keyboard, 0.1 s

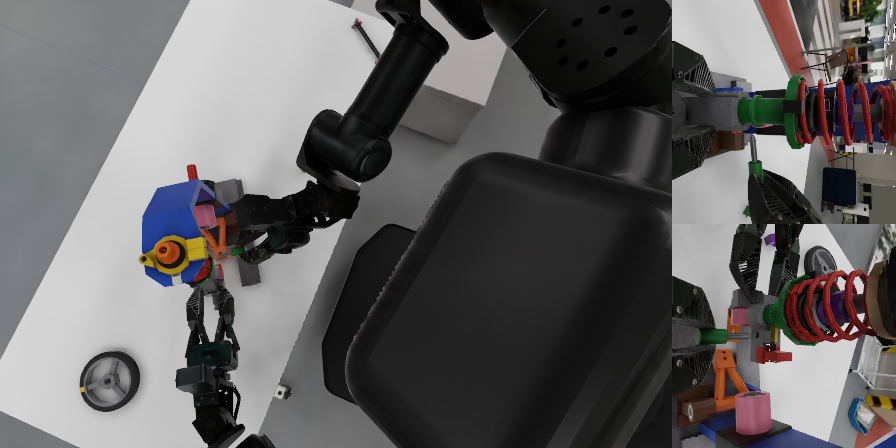R -183 813 95, -69 69 -23, -23 9 97, 15. L -251 837 23, -18 29 94, 98 2 18, 26. Camera 958, 0 98 18, 100 0 0

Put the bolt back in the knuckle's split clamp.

R> x15 L> r2 w1 x26
